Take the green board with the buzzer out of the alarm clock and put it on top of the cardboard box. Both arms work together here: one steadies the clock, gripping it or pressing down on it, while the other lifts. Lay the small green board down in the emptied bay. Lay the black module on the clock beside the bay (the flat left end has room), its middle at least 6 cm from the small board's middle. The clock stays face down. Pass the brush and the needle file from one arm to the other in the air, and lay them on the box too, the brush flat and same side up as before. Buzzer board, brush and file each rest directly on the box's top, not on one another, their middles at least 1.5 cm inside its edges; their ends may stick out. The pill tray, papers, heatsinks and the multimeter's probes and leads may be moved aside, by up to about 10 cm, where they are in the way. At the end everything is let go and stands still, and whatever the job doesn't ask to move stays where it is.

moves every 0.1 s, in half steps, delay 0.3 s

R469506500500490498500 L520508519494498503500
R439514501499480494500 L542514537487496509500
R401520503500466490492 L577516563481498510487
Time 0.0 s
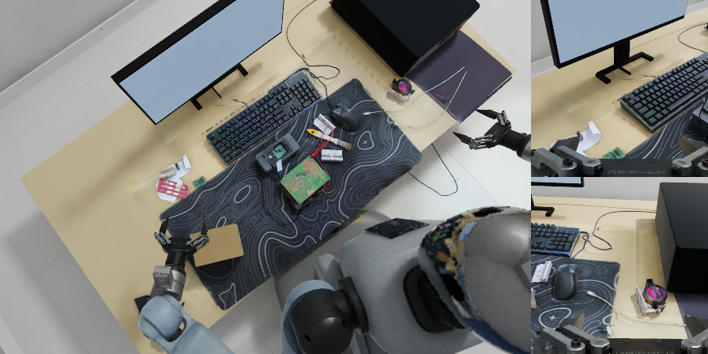C580 R652762341446559560573499568104e685720207 L445761269505555583600500493104e507725146

R378524503500460490492 L592516578478500512487
R368526501498456490480 L605514590474508513473e335384491
R368528501498456488485e552484614 L607512591472514512480e222280525
R368528503498456488478e548480631 L619540577457520510471e170232616
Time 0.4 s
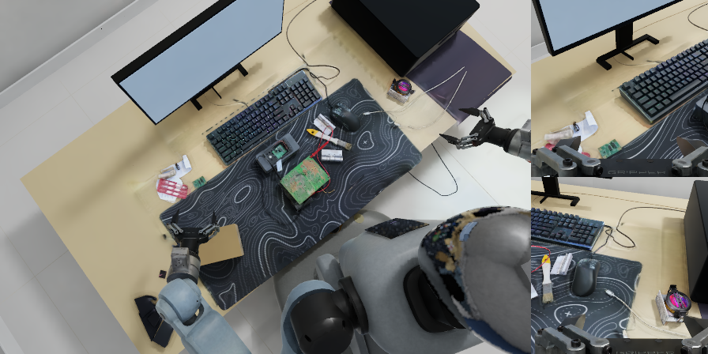C580 R639766341440563550561495579100e690719214 L453765276498565576600505498097e503723147

R370528501498456488485 L639556577449526510480e189250727
R372528504500456488479 L643562578445534513473e233206850
R374528504500456488486 L630560573444540517481e335188927
R375528506498458488480 L603560572443544521474e441222937
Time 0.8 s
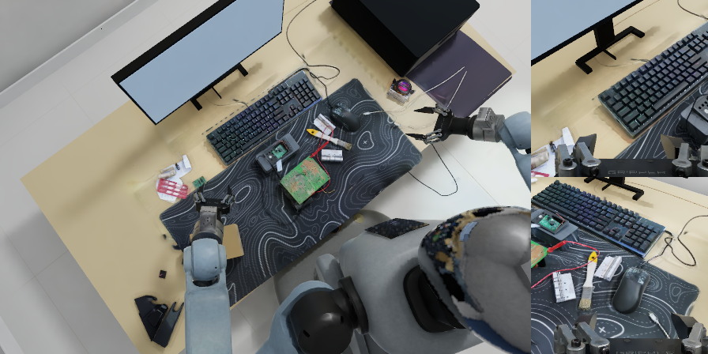C580 R612771342433568529533493594076e699716238 L468765294499574567599510491066e470698156

R373528506497458486487 L599560581444548525483e530282922
R371526508500456488480 L601556591448554524482e592352875
R369524509500456490486 L606550594455556521490e629414811
R372526510500458488485 L588548585465552517494e638464732
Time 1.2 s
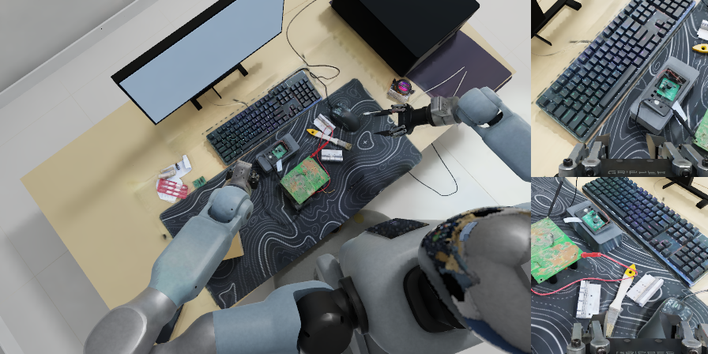C580 R583778342435576504498493600050e693719272 L491774307507592539593508464031e445657217

R372528510498458488491 L563550572472546515500
R375534506498458488495 L542562559478540514500
R381542505500462488500e362492600 L542572551482534512500e619534614
R393556496498468490500e376484577 L522570528489520508500e590530578
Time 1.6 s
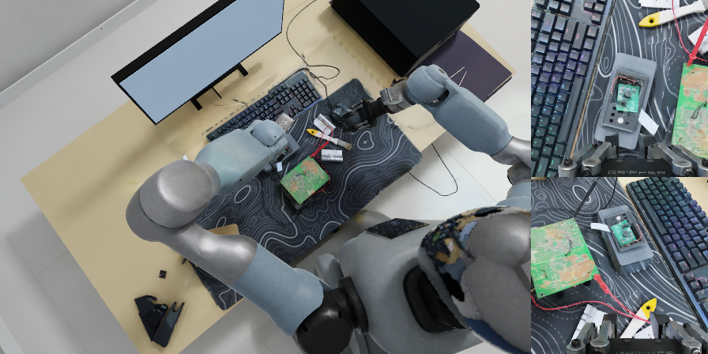C580 R560783342442580486470494595033e673728295 L508782321506599512574504433022e463642265

R407568493498474490500 L501558518497508505500
R441566491498486492500 L488534502
R465552488499496496500 L498512500
R491530496e489496506 Le515492505
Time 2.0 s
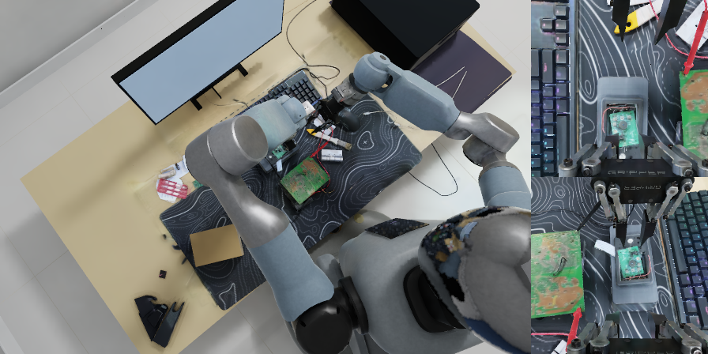C580 R536792341453584472445497584030e648729312 L516795329501600501559500419022e482647285

R497512494e499492506 Le515492505
R503502504 L496500503
L496500503
hold
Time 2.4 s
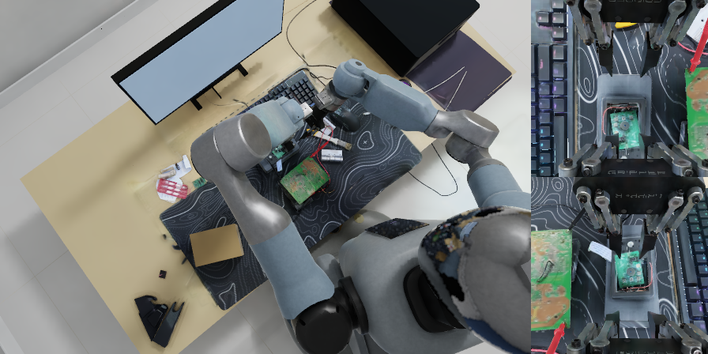C580 R529801339456585469442499581030e638730314 L515798329501600500559499419022e484649287

hold
hold
R491524494
R481548485
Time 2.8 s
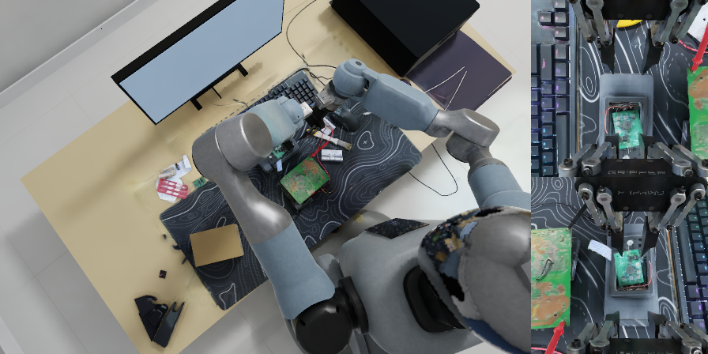C580 R529801339456585470442499581030e638730314 L515798329500600500559500419022e484649287

R484546479
R491532485
R498516498 L500506500
R500512498e500492508 L500514500e512504508
R502510500e502488510 L500532498e512520512
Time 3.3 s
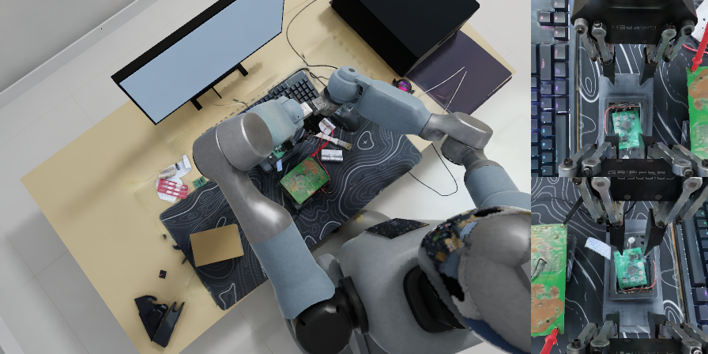C580 R526808337456585470442499581030e635731313 L515798329500600500559500419022e485649287

R507508503 L498544498
R507508503 L500540498
R507510503 L500530500
R507510503 L500520500
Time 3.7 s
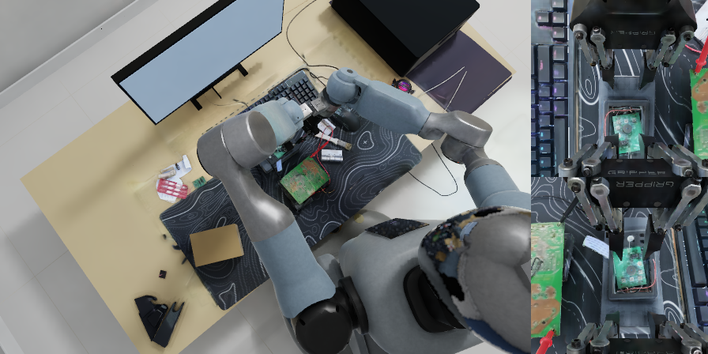C580 R525809337456584470442499581030e635730314 L515802329501600500559500419022e486651288

R508510500 L498516498
R508510500 L500508498502502502478
R506510501e503492507 L500504498502502502478
R506510501e503492507 L501502496500500500487
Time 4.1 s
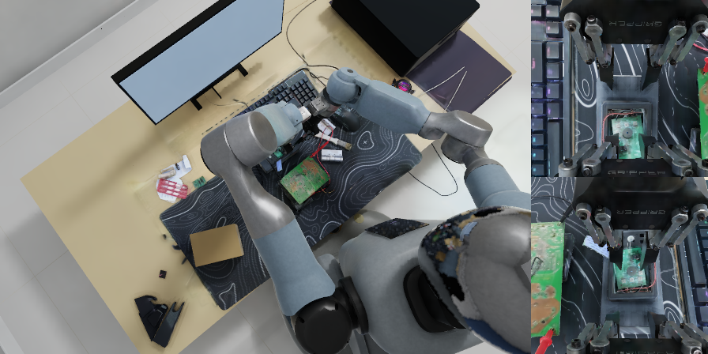C580 R525809337456584469442499581030e635730314 L515807329501600500559500419022e487655290

R508510500 L501502496498500500491
R508510500 L501502496498500500491
R508510500 L502502498500500500491e493506497
R508510500
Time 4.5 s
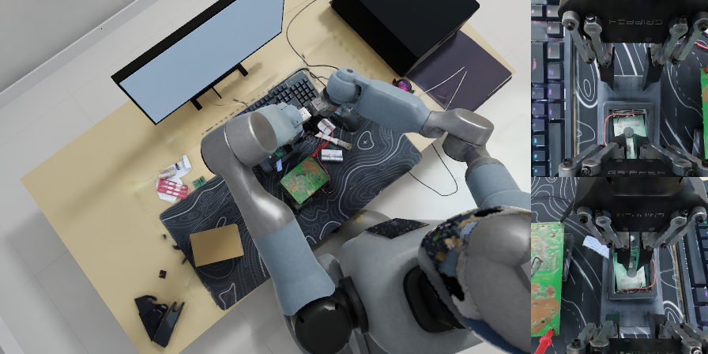C580 R525809337456584469442499581030e635729315 L515807329500600501558501419009e487656290

R508510500
R508510500
R508510500
R508510500
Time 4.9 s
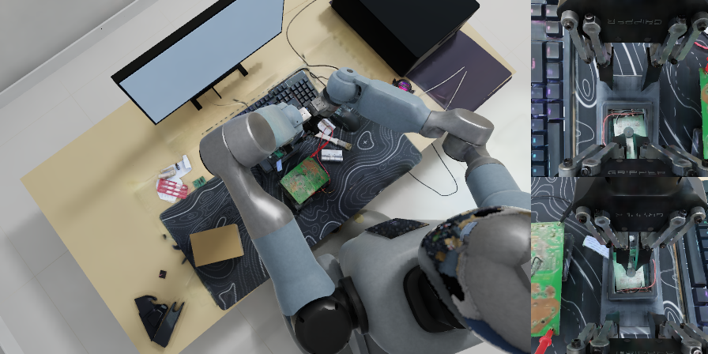C580 R525809337456584469442499581030e635729315 L515808329500600501559501419010e486656290

R508510500
R508510500
R508510500
R508510500
R508510500 L500480498
R508510500 L500458498
R508510500 L498436502
R508510500 L499426504
R508510500 L490408481505500495491
R508510500 L483396463507500493491
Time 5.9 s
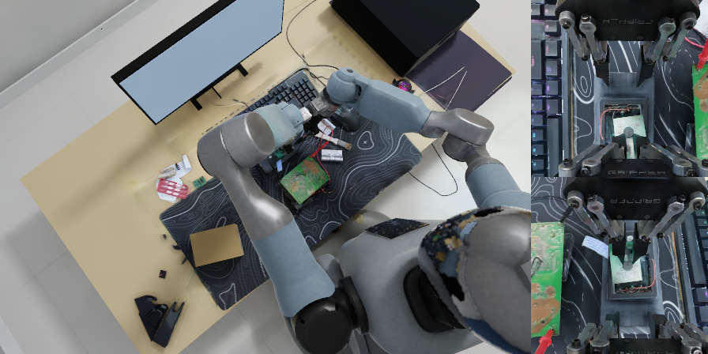C580 R525809337456584469442499581030e635729315 L515803328500600500558500419010e485652288

R508510500 L469404433508500490491
R508510500 L463420413512500488491
R508482500e512486510 L453440395512498488491e446422386
R510456500e521478514 L455452391511498486491e453434381
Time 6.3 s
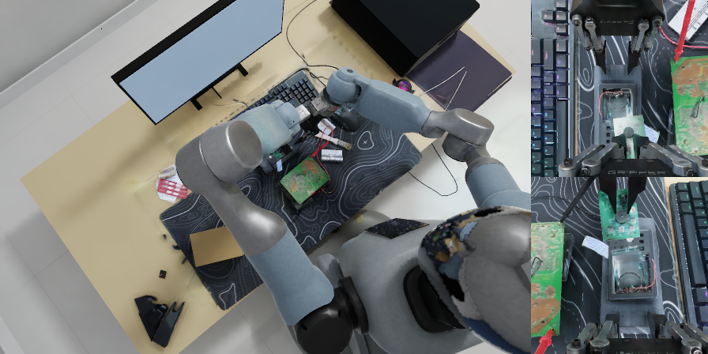C580 R525809337456584469442499581030e635729315 L513786323504600503558501419010e479638278

R527420495500514502500 L446464388510498488491
R546402485499528506500 L446472386510498486491
R581416476500538510500 L448478386510498486491
R593432466500542512500 L446484388511496486491e452498332
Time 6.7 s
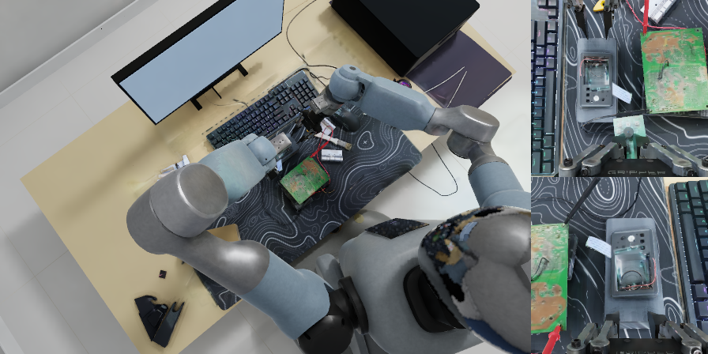C580 R528804337456585471444500583030e641727315 L503775303513598512558502419010e466625254

R613464462500546510500 L446492390511496486491e467502337
R613480464500548510500 L449496392511494484491
R618510467498550511500 L442504391511494486491
R617526473498550511500 L439512392510496488491
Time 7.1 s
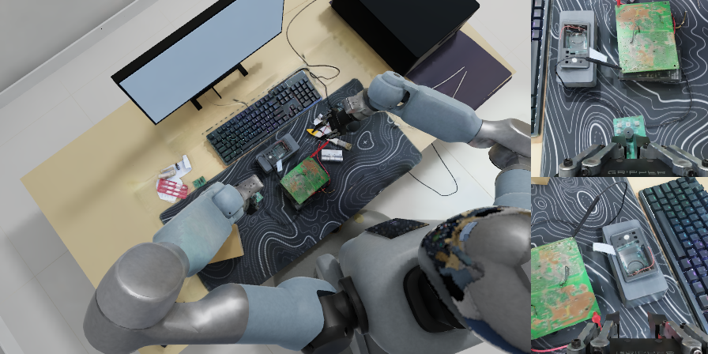C580 R546790335445582486472497596030e667724304 L492772280523595519558503419010e456622225

R611556483498550509500 L435530394510496488491
R600572491498552509500 L434542401510494490491
R565590500495544507500 L449556424505494493491
R534596508497534505500 L463562454504496497491
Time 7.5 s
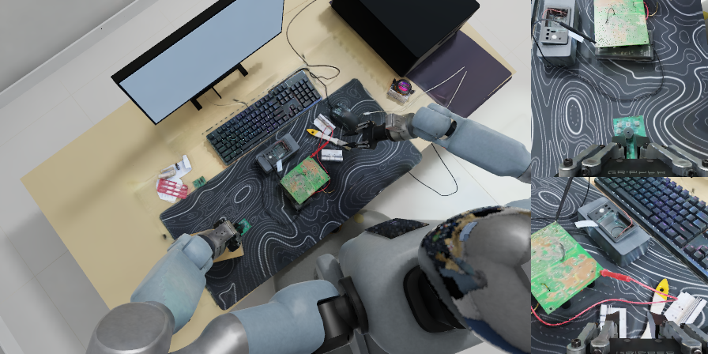C580 R572794333437577512514496599030e692720277 L481774255534589528559503419010e455622207

R501574516499520504500 L480550481
R486556513498508500500 L490536492
R484524511 L494518503
R494508503 L495506505
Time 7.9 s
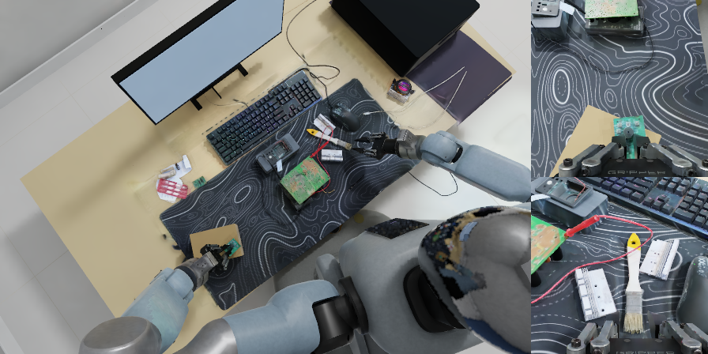C580 R580809334438574526537499593030e696721265 L475784245537587532561503420010e451629203

L495500505
L495500505
L497500505
L497500505
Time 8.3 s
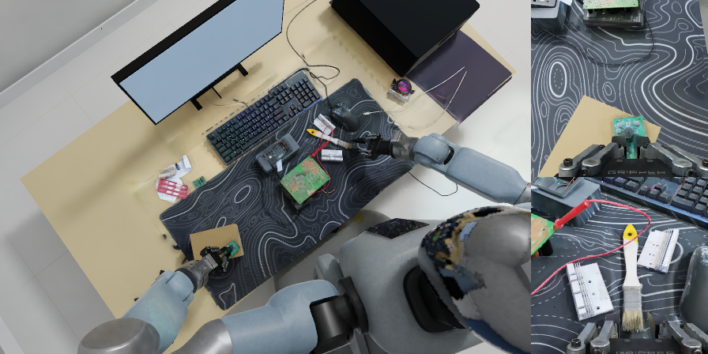C580 R578814335439574527539499592030e693726264 L474787244537587532561503421010e449633201

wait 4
L498498500500500500516
L500498500500500500516
L500498500500500500514
L498498498500500500505
L490476492
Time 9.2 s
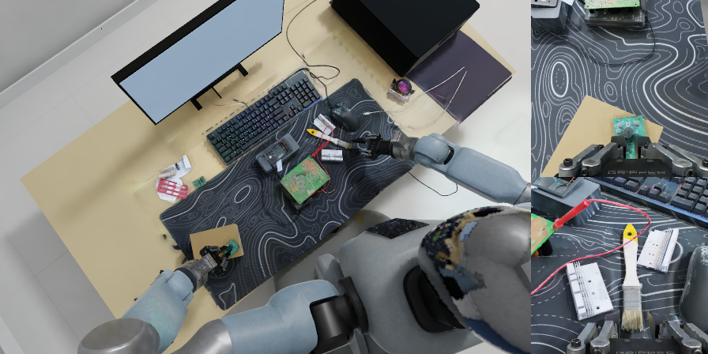C580 R578814335439574527539499592030e693726264 L474787244537587532561504421016e449633201

L481456483
L466446494495502505500
L457444510491502508500
L447462555489504514508
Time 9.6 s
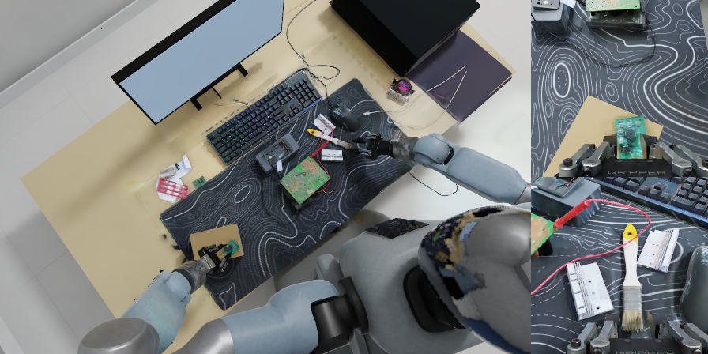C580 R578814335439574527539499592030e693726264 L472784244537587533561504421025e450630203

L442484582486506521508e507490517
L449510605486508521511e482522522
L457528614488508521507
L467544616487508519508
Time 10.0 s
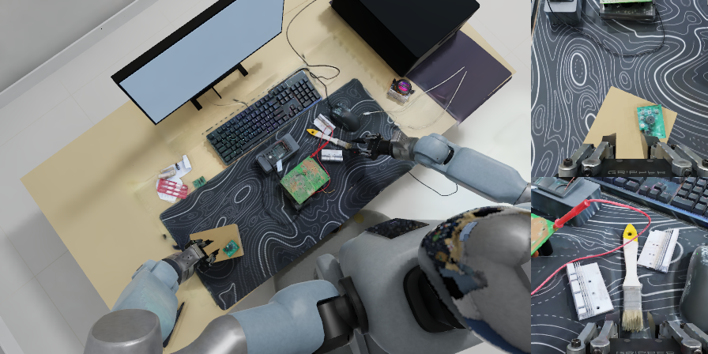C580 R578814335439574527539499592030e693726264 L463776249530592525560502420029e455622208

L472552611487506517506
L476560608489506514507
L475566605487506515505e483572613
L475572603487506515500e497574623
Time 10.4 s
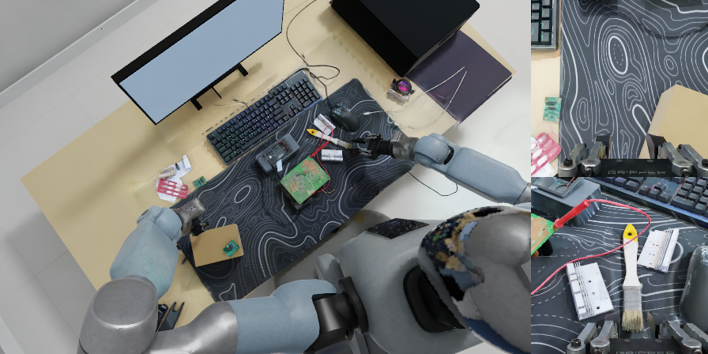C580 R578814335439574527539499592030e693726264 L453782271516598514555503417040e450630217

L478576600490504514500
L479586581492504512500
L480594567492502510500
L486582533495500505500
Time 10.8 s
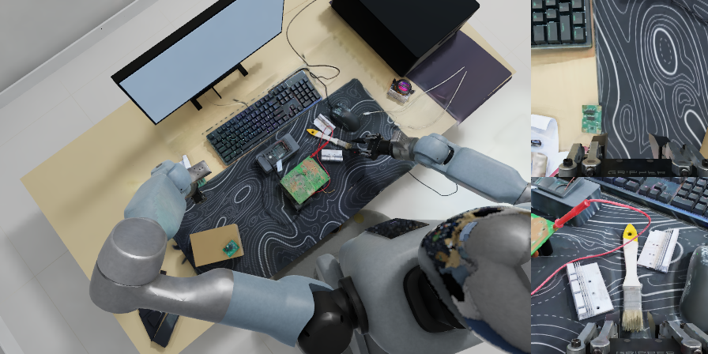C580 R578814335439574527539499592030e693726264 L448794292506600505552501415045e448644239

L492564514
L495536497
L500514500
hold
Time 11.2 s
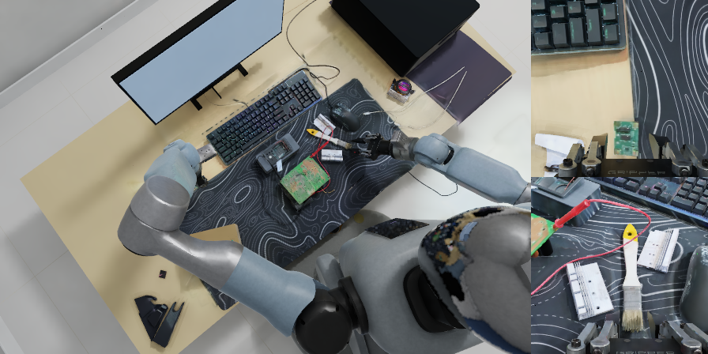C580 R578814335439574527539499592030e693726264 L445810304501600501551501414046e452656257

hold
L504502499
L504502499
hold
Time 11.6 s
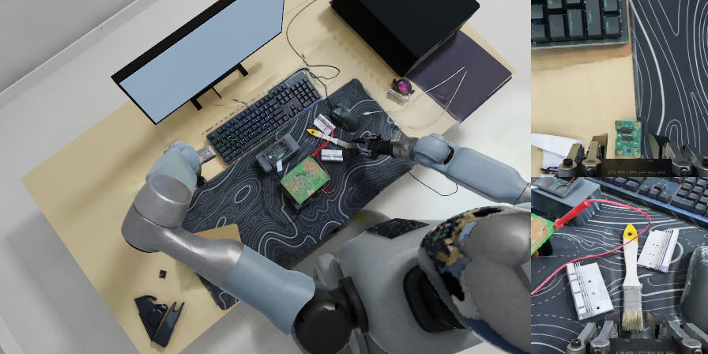C580 R578814335439574527539499592030e692726264 L445813304500600501551500414046e452660259

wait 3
R491506504 L500512500496502499500
R483514507 L500526500491502496500
R478520510 L496526501493500497500
R480524510 L492520502496498499500
R489518506 L496514499
R498514500 L496512501
R500508500 L498508500
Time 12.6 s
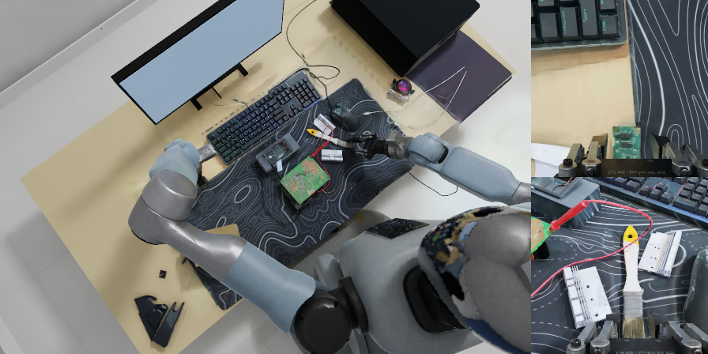C580 R574817337439574527539499592030e690729265 L445817303503600496551496414046e453664262

Re505492513 L498506500
Re505490515 L498504502
L498504500
R502500502500500500469 L498504500498500500460
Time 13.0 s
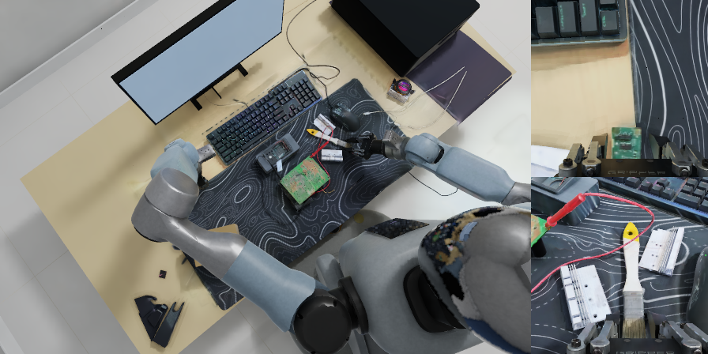C580 R573819337439574527539499592030e688731266 L445819303503600496551494414046e454666263

R502500502500500500469 L498504498498500500460
R502500502500500500479 L496504501500500500465
R502500502500500500479 L496502501502500502469
R500500500500500500479 L496502501502500502469
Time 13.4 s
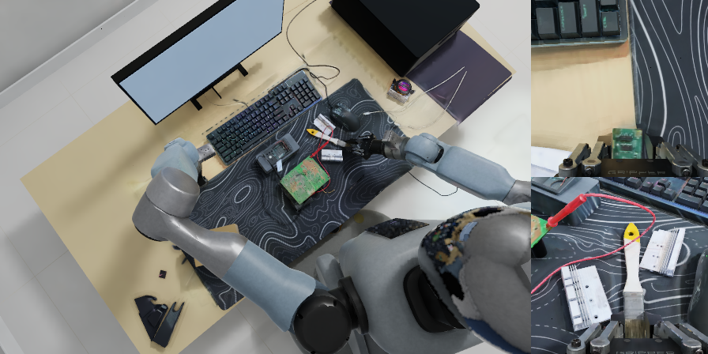C580 R573819337439574527539499592021e688730267 L445819303504600495551493414034e454666263

L496502501500500502469
L496502501
L496502501
L496502499
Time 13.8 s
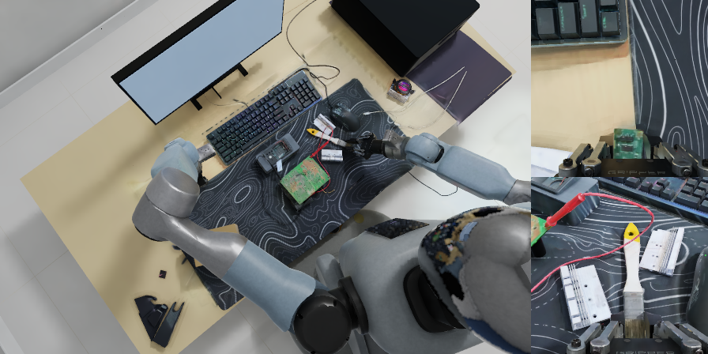C580 R574819337439574527539499592021e689729267 L445819303504600495551494414032e454666263

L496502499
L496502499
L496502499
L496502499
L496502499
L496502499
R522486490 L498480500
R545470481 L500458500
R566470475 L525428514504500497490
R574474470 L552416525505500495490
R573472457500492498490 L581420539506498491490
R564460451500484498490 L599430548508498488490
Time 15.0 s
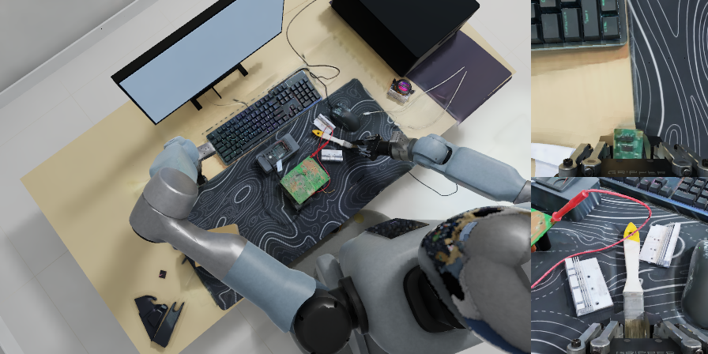C580 R580816335439574527539499592021e694723266 L446814304503600495551494414032e454662262

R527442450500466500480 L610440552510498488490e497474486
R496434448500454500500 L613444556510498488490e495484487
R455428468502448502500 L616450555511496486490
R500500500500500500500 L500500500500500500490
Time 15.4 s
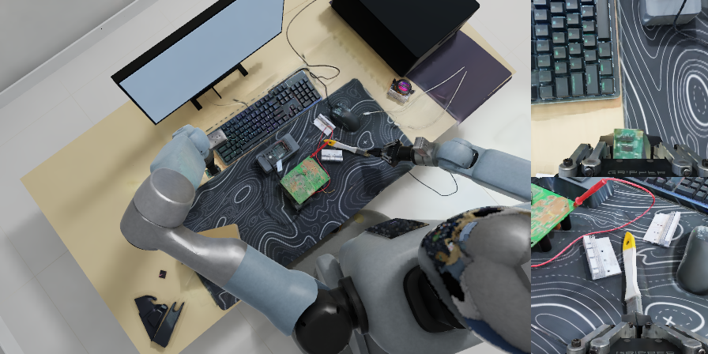C580 R593809326437575521531500595001e703706265 L462800312509600501552496415032e454652259

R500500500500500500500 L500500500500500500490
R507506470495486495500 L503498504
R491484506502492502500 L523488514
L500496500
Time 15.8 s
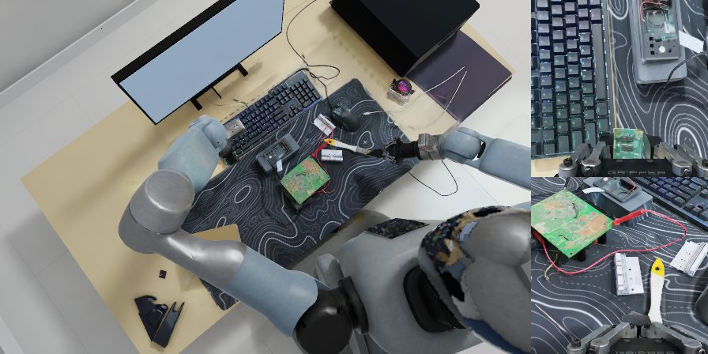C580 R590801321434574508512500599000e705700270 L474795318514599505553497415032e454651258

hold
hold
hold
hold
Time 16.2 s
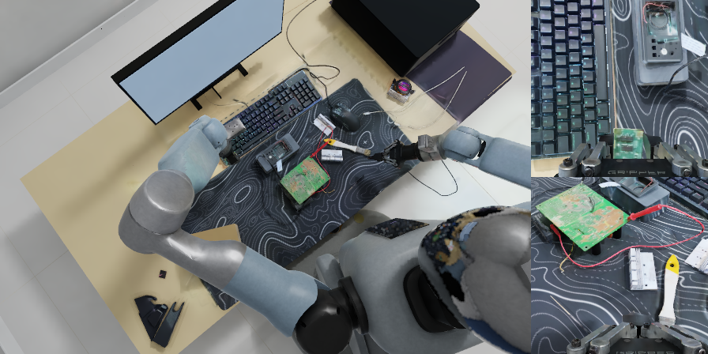C580 R590801319434575505508500600000e705700270 L476794320515599506554497416032e454651258

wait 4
R512512518501510496519 L529492513504498497490
R523526534500520492519 L556484526507498493490
R523542546498528490536 L596472543510498488490
R520552553498532490525 L615468549513498485490
R503546538501522494516 L633478544515498483490
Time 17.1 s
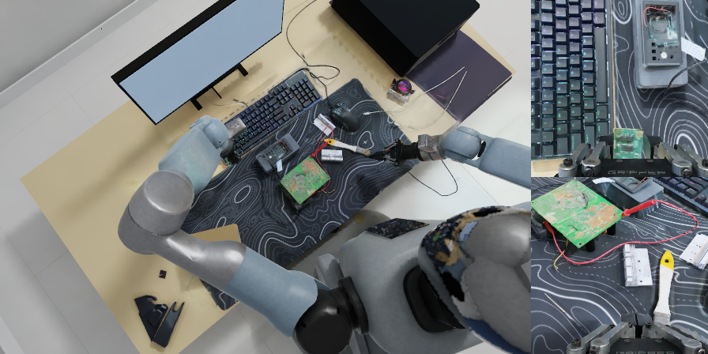C580 R592803321436576508512500599008e704701270 L479793321516598507555497416032e454651258

R487538519499508496500 L635492533515496481490
R489520506 L626522519511498484490
R497504507 L612546511510500486490
L571560501504500491490
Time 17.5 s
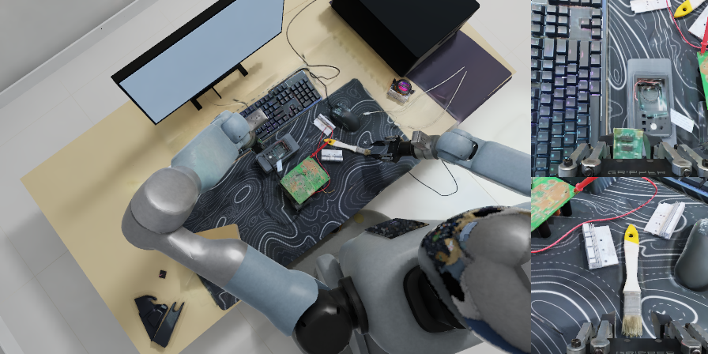C580 R594812329442580518528499596039e702709268 L501788330525595518558500418032e455652260

L536558495
L509534502
L503512504e496516499
L501500506e495508495
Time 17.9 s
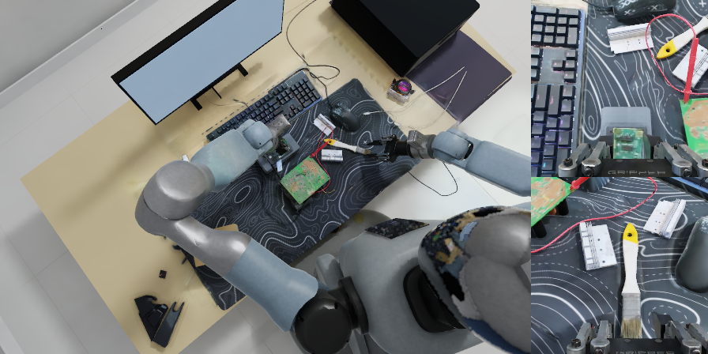C580 R593813330443580518529499596039e701712268 L519796332533592523558500419032e456661266

hold
hold
hold
R490510502 L498522500502498498490
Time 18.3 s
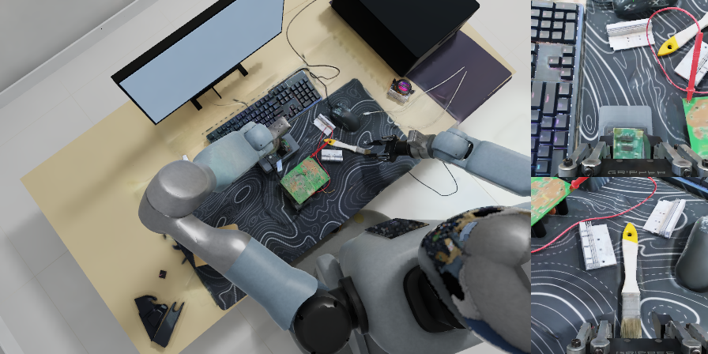C580 R593813330443580518529499596039e700712268 L519799332533592523558500419032e456664266

R480520504 L496542499
R478524502 L493544495
R482524503500502502500 L493532497
R490518502 L496518501
R496512501 L498514498
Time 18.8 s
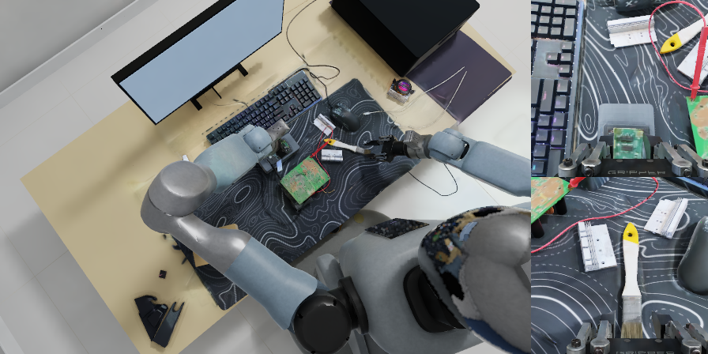C580 R591816331443580518529499596039e699715268 L519804332534591524559500419032e456667267

R500506502502500500460 L500508500
R498502500502500500460 L500504500
R498500500500500500472
R498500498500500500479
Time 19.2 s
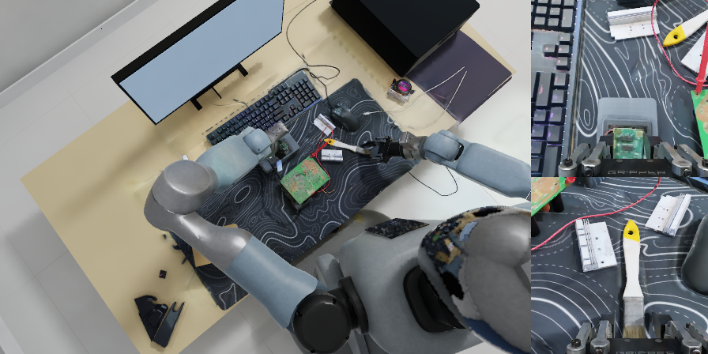C580 R589819331443580518530499595033e697718268 L519807332534591524559500419032e457670268

R498500498500500500479
R498500498500500500479
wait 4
R500478500 L500500500500500500514
R500456500 L500500500
R504430489502492502490 L498500498
R509420474502484502490 L498498498500500500494
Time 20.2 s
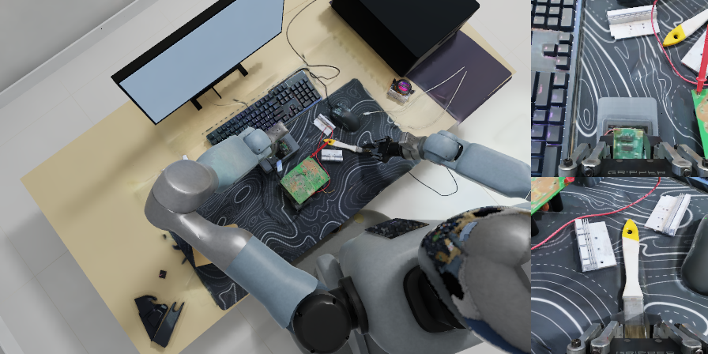C580 R589819331443580518530499595021e697717268 L519807332533591524559500419032e457670268

R499426453500468500490 L495474495500498500491
R486436439500456500490 L490450492500498500493
R458446449502450502490 L488420480
R435452458502446502490 L489404465502498498500
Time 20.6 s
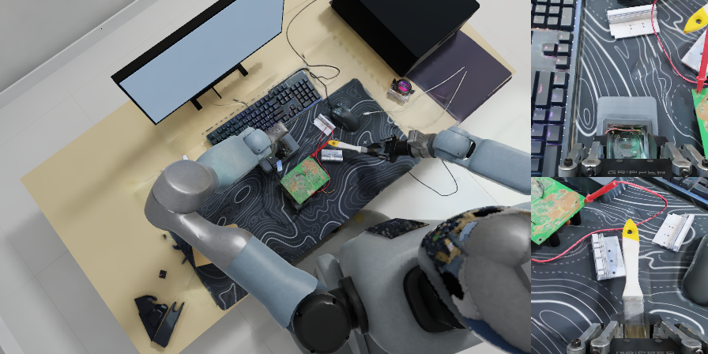C580 R590806327442580513521499598021e701709270 L518807332533591524559500419040e456669267

R404446478500446502490 L494396448503498495500
R391446492500448502490 L500396437505498493500
R380444509503452504490 L508400425505496493500e459458384
R383450514502454502490 L515404420507494493500
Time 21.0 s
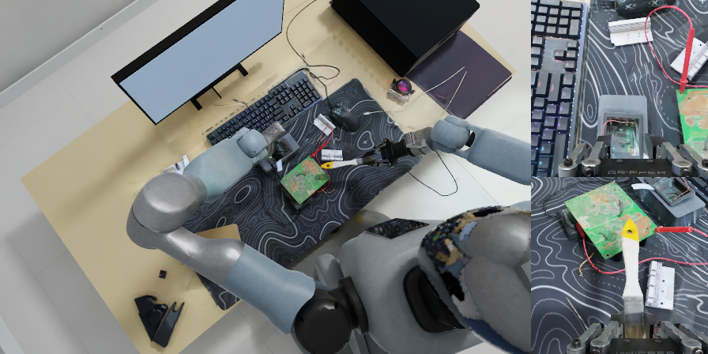C580 R581796315441580490484500599021e698708278 L515792327533591526561500420036e451660257

R387450518502456502490 L534422422508492490504
R392454519502456500490 L547438426508490488500
R418466516502466500490 L558474440506492489500
R442476515502476500490 L563500459506494491500e497508496
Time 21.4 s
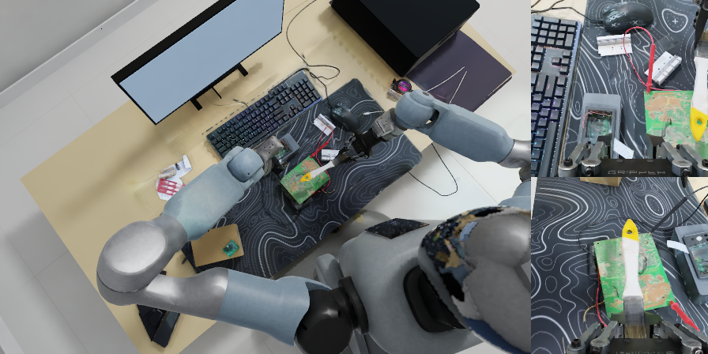C580 R558786314447580470450499587021e678723295 L516773313536588531564501423036e443652235

R478492510500488500490e471472540 L551524480503498493500e505504536
R491496506e499466529 L537534493
R507504507 L516524501
L504506501
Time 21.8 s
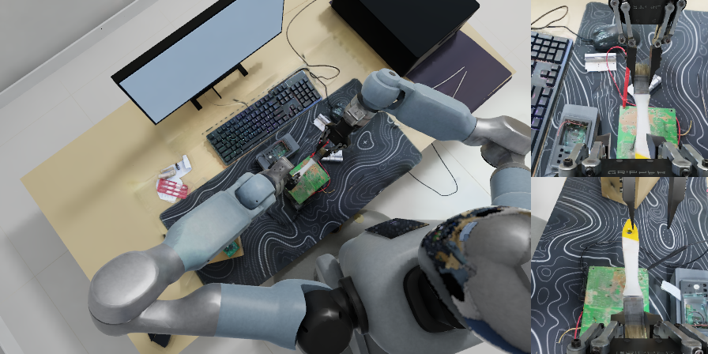C580 R542779315455580460432499573021e659725310 L525769304539584538569501428039e441654226

hold
hold
hold
hold
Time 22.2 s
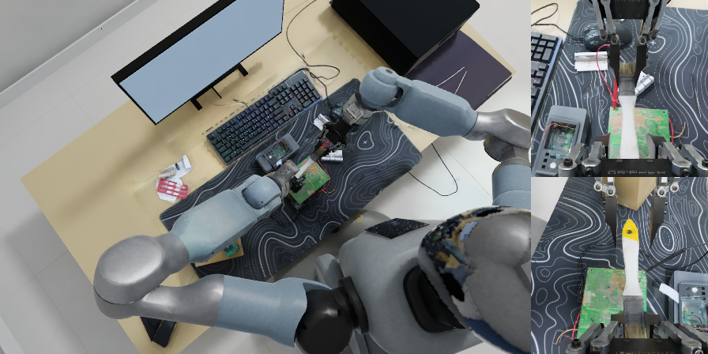C580 R542779316455580459431499573021e659722313 L529773303540584538569500427039e442655232

hold
L510512508
L517526515500498500500
L518532511
L514528508
L507520503
L502514500
L502508498500500500461
